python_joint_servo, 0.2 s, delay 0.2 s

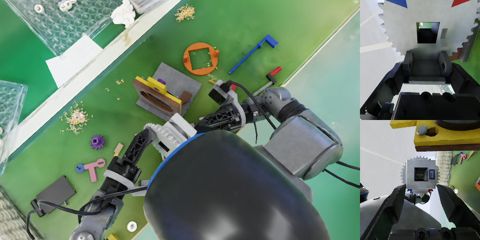R joints 11 -25 -5 2 70 66 70, 135 -87 151, 41 87 27, 7 27 -96, 54. L joints -4 43 -3 -27 51 -52 -16, 198 19 185, 33 -92 -23, 8 26 -96, 65. Camera 91 14 765, 14 -13 -98, -69 -72 0
right.servo_j([0.191, -0.435, -0.091, 0.041, 1.219, 1.147, 1.230])
right.gripper.move(0.054)
left.servo_j([-0.078, 0.755, -0.050, -0.465, 0.895, -0.914, -0.277])
left.gripper.move(0.065)

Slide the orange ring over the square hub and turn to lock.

right.servo_j([0.151, -0.609, -0.079, -0.083, 1.096, 1.092, 1.274])
right.gripper.move(0.021)
left.servo_j([-0.100, 0.843, -0.114, -0.319, 0.523, -0.830, -0.387])
left.gripper.move(0.024)
